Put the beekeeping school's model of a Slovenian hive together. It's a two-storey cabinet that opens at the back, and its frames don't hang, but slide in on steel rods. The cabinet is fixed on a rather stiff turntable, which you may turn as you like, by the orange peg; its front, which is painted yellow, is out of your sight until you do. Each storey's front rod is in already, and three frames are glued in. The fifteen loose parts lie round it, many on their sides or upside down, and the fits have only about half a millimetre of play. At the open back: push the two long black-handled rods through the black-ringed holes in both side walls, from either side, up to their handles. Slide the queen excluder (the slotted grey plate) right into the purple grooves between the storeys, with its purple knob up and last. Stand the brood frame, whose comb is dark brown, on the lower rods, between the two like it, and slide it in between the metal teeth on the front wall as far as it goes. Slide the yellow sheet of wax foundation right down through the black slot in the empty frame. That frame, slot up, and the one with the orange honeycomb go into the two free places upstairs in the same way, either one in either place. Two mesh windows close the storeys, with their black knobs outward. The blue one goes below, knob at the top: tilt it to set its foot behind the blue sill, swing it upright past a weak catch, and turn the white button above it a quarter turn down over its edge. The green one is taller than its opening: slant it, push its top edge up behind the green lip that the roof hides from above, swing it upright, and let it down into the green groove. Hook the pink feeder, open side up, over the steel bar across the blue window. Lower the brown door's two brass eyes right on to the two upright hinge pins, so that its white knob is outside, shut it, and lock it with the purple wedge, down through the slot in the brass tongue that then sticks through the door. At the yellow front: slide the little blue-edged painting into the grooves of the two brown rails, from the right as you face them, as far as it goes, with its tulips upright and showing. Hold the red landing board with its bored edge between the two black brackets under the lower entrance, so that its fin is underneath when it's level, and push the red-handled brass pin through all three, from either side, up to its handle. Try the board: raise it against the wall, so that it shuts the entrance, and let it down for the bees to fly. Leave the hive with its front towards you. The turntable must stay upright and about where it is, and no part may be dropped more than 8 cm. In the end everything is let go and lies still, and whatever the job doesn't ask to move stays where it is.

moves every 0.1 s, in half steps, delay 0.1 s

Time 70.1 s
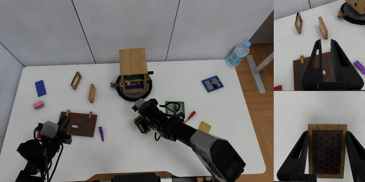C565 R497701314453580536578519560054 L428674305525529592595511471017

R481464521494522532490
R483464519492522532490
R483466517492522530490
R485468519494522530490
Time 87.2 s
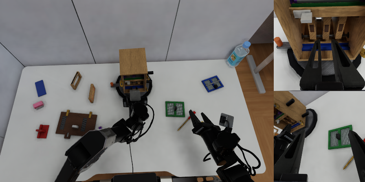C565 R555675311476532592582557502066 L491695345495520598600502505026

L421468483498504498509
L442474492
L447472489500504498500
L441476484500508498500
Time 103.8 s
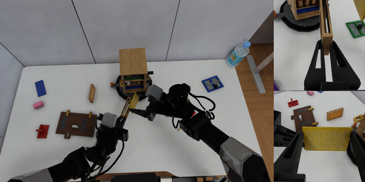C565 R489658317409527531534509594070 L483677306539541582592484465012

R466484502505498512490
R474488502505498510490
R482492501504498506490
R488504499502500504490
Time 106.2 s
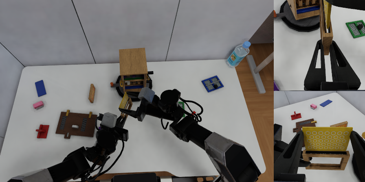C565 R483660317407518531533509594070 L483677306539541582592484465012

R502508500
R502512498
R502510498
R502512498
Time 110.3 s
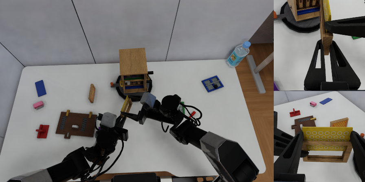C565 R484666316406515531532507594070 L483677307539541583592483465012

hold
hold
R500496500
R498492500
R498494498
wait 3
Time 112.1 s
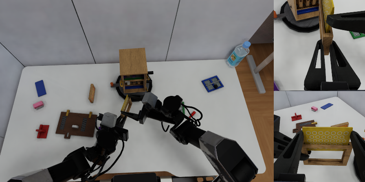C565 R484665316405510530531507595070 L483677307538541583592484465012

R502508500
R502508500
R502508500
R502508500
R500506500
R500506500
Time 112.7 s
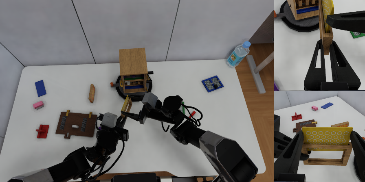C565 R484666316405510530531508595070 L484677306538541583592484465012

hold
R498498500500500494490
R496492498501500490490
R496486500501500492490
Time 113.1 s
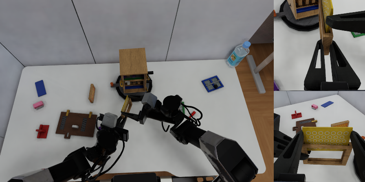C565 R484666316405514529530507595070 L484678306539542582592484465012

R496492500 L500496502
R498502500
R498510498498502500490
R498512498
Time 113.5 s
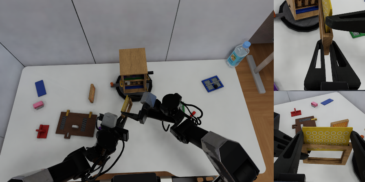C565 R484666316406515529530505595070 L484677306539541582592483465012

R498514498
R500518500
R502522500
R500520500494502498490
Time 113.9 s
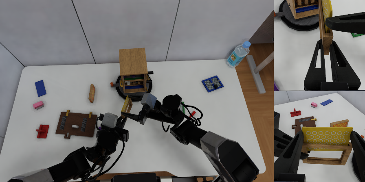C565 R484667316405513530530504595070 L484678306539542582592484465012

R500518500494502498490
R500514500 L498496500
R500514500 L498496500
R500514500 L498496500
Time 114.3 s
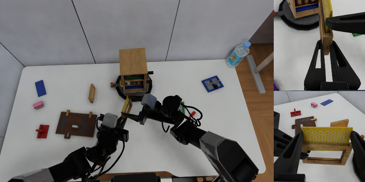C565 R484667316405513530530505595070 L484678306539543582592484464012

R500514500 L498496500
R500512500 L498496502
R500512500 L498496502
R500510500 L498494502
R500508500 L500494502
R500508500 L500494502
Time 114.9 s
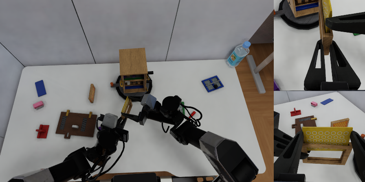C565 R484668316406514530531506595070 L484679306539543582592485464012

R500506502 L500494502
R500506500 L500494502
R498502502 L500494502
R496498502 L500494502
R496498502 L500494502
L500496500
hold
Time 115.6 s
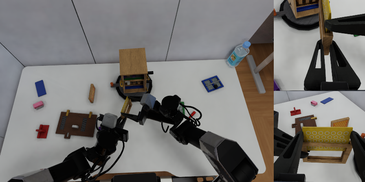C565 R484668316406516530531507595070 L483677306538541583592484465012

R498496502
R498490500 L502508496
R498490500 L504508496
R500490500 L504508496
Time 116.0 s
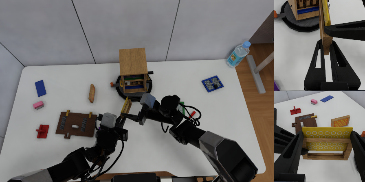C565 R484669316406517530531508595070 L483677306538541583592484465012

R500490500 L504508498
R498492500 L504508498
R500492500 L502508498
R500494500 L502508498
R500494500 L502506498
R500494500 L500506498
R500496500 L500504500
L500504500
L500504498
hold
R502494502498500500490
R502488504496502502490
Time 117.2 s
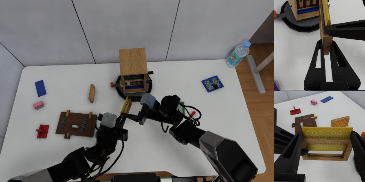C565 R484669316406516530531507595070 L483677306538541583592484466012

R502486504494502502490
R504484504
R504496504498502500490
R504506502
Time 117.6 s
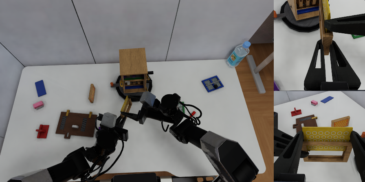C565 R484667316406517530532510594070 L483677306538541583592483465012

R506510500
R506514500
R506518502
R504518500
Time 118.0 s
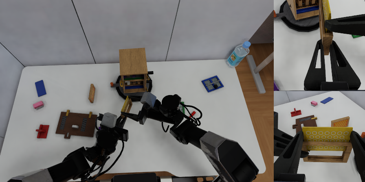C565 R484668316406515530532509594070 L484677306539542582592484465012

R502518500
R502514500
R502508500
hold
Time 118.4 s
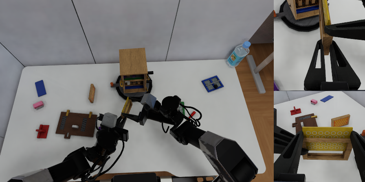C565 R485670316406516530532509594070 L483677306539542582592484465012

hold
R502502502498500498514
R500502502498500498514
R502504502498500498512
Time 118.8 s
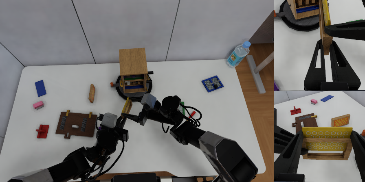C565 R485670316406517530532510594081 L483678306538542582592484465012

R500500500
hold
hold
hold
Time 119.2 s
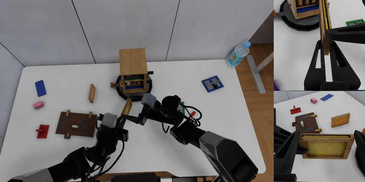C565 R485670316406517530532510594083 L483678306538542582592484465012

hold
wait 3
R520482493502500500500
R543464489
R565464488502508502500
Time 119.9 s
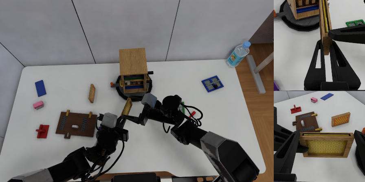C565 R488668315406518530532510594083 L484677306539541582592484465012

R575474491502518502500
R557492494500514500500
R558500496500518500500
R568510496498524500500
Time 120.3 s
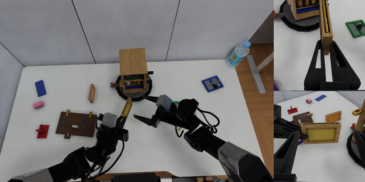C565 R500665314410517540542510590083 L484677306539541582592484465012

R576512495498528498500
R578508495498528498500 L509498513502492502490
R576508495498526500500 L518494525502484504490
R578510495498526498500 L530496530502482506490
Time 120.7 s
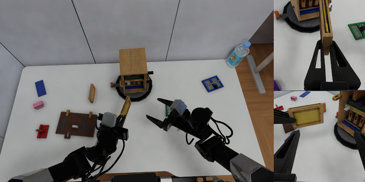C565 R517668313420520557559511580083 L484675310531540586595485473012

R548506495500518498500 L525504520500490506490
R548506495500518500500 L525506520500490506490
R562510496498522500500 L522502526501484508490
R578512495498528498500 L530498530503482508490
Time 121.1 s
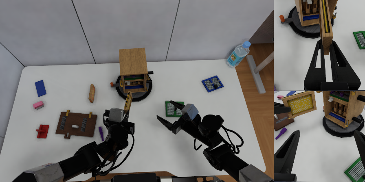C565 R526670312428522566569511572083 L487674313522540589598489481012

R548504497500518500500 L523506520500490506490
R548506497500516500500 L523508520500490506490
R564512498498522498500 L522502526501484508490
R578512495498528498500 L530496530503482508490
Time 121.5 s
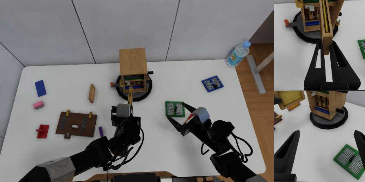C565 R537672312438524575578511562083 L490673318510539591599493492012

R572508495500528498500 L526506532501484508490
R563508494498524498500 L520510529500490506490
R550508495498518498500 L512510527500492504490
R542504499500514498500 L507506522500492504490
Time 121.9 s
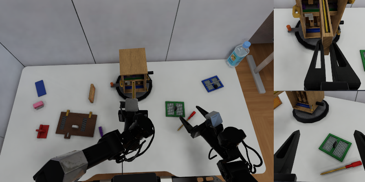C565 R550673311451525583587511548083 L494673323502538592600497500012

R534506498500512498500 L503504520500492504490
R526504498500510500500 L503504516500494502490
R516502497 L503506510
R506500498 L501506512
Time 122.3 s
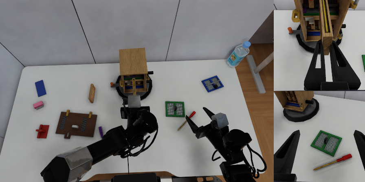C565 R555674311456526586590510542083 L494673326498538592600498503012

L501504516
L501502520
L501504518
L501506518
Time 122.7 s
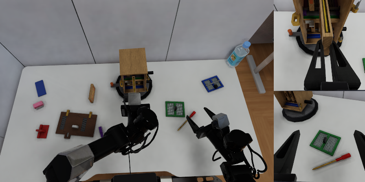C565 R555674311456526586590510542083 L494672328497538593600498504012

L501504512
L502504506
L502504502
L502504502
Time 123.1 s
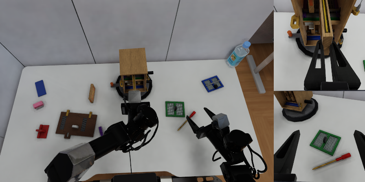C565 R555674311456526586590510542083 L494673330497538592600498504012

L502504502
hold
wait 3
L500502506500502502490
L499504512
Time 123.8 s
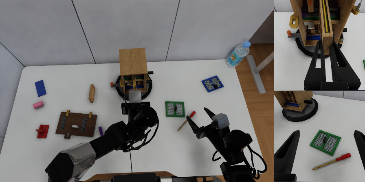C565 R555674311456526586590510542083 L495673330497538592600499503012

L497504510498500500490
L497502512
L499500514
L497500512
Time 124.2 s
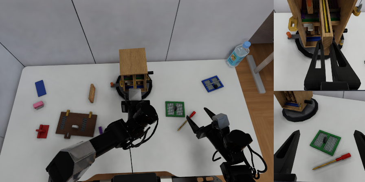C565 R555674311456526586590510542083 L494673333497539592600499503012

L499500508
L499498508
L499496510
L499496510
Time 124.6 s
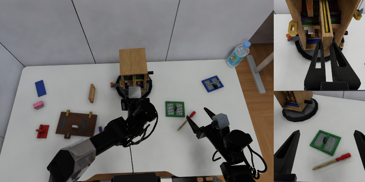C565 R555674311456526586590510542083 L494673334498539592600499503012

L499502510
L499506510502500502490
L497506512
L499504512
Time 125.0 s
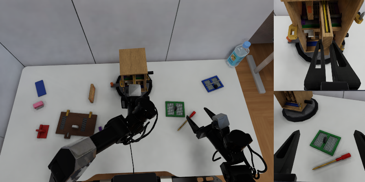C565 R555674311456526586590510542083 L494673336497538592600500503012

L497504512504498500490
L499506512506500500490
L499506512
L497508512504498500490
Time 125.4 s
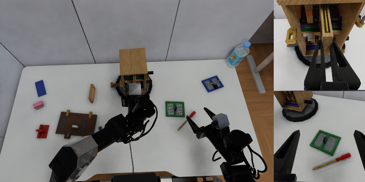C565 R555674311456526586590510542083 L494674339497536593600500503012

L497504514
L499502514
L497498514502500500490
L499498514
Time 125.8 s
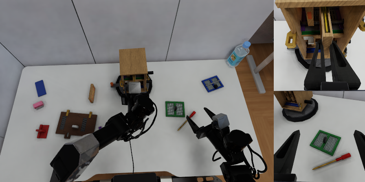C565 R555674311456526586590510542083 L494674341497534594600501503012

L499500514
L499502512
L499502512
L499500514
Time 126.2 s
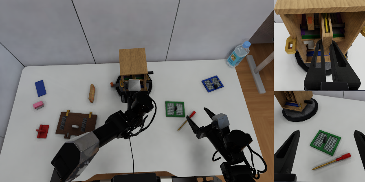C565 R555674311456526586590510542083 L493674344497534594600500503012

L499500512
L499502512
L499502514
L499502512
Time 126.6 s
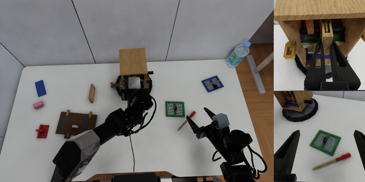C565 R555674311456526586590510542083 L493674346497534594600500503012

L497502512
L499502514
L499500512
L499502512
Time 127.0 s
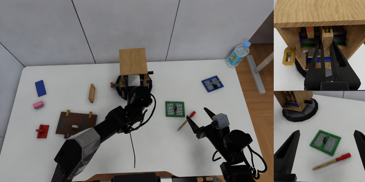C565 R555674311456526586590510542083 L493674349497534594600500503012

L499502514
L499502512
L497502512
L499502514
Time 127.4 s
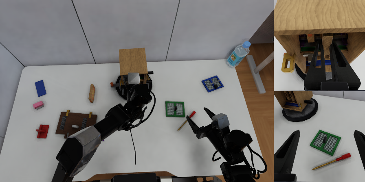C565 R555674311456526586590510542083 L493674351497534594600500503012

L499500512
L499502512
L499502512
L499502514
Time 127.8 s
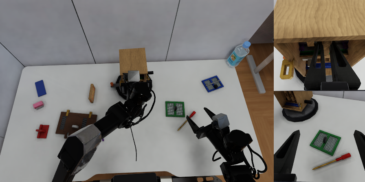C565 R555674311456526586590510542083 L493674353497534594600500503012

L499502514
L499504514
L499504514
L499504512
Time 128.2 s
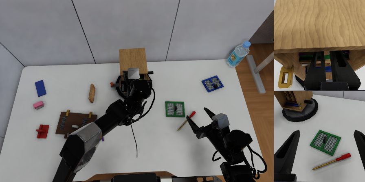C565 R555674311456526586590510542083 L493674356497534594600500503012

L499502510
L499502510
L499502510
L500502506
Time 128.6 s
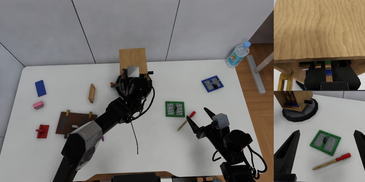C565 R555674311456526586590510542083 L492674357497534594600500503012

hold
hold
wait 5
L500500500500500500514
L500496496500500500507
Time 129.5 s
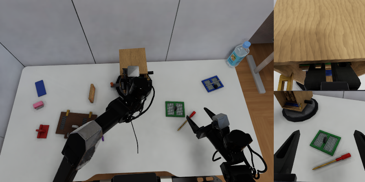C565 R555674311456526586590510542083 L493674358497534594600500503017

L500496498
L498496498
hold
hold
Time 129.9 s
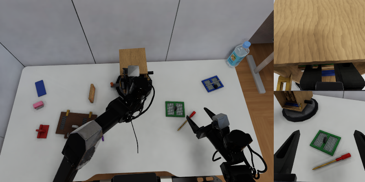C565 R555674311456526586590510542083 L493674358497534594600500503019

hold
hold
L500496498
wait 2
L504492474
L505482452500500498500
L500472436
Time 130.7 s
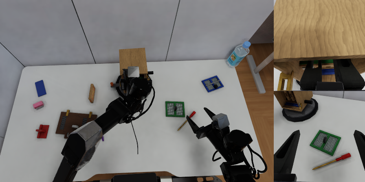C565 R555674311456526586590510542083 L493674353496535594600501504018

L495462429
L468468438502502496518
L447476448502502498518
L437482458502502500509
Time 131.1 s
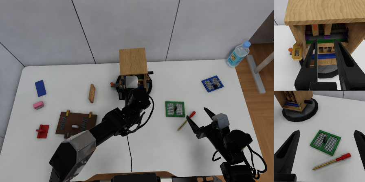C565 R555674311456526586590510542083 L488672342497535594600501503035

L432486462
L430492461
L432496464
L434508470502502496500
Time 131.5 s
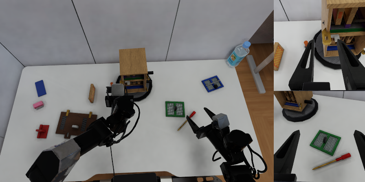C565 R555674311456526586590510542083 L476672335497535594600502502036

L435522476
L435530480500502500500
L441538488
L442544494
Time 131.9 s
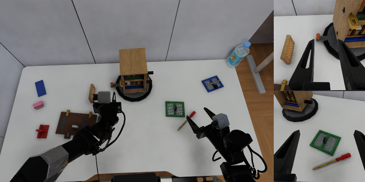C565 R555674311456526586590510542083 L463679332500534594600500500036

L446550497500502500500
L450556499
L450560501
L454564503498500500500
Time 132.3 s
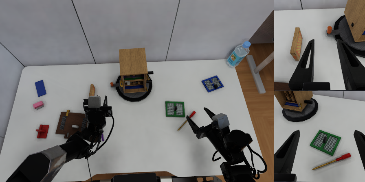C565 R555674311456526586590510542083 L454688332501532595600499499036

L454570503
L452570503496502502500
L456564501
L468546502
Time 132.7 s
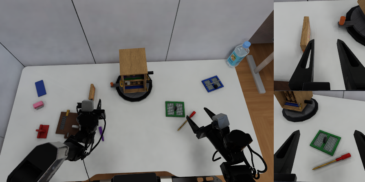C565 R555674311456526586590510542083 L446699332502533594600499498036

L478538501
L480534503
L478536501
L480532501498502502500
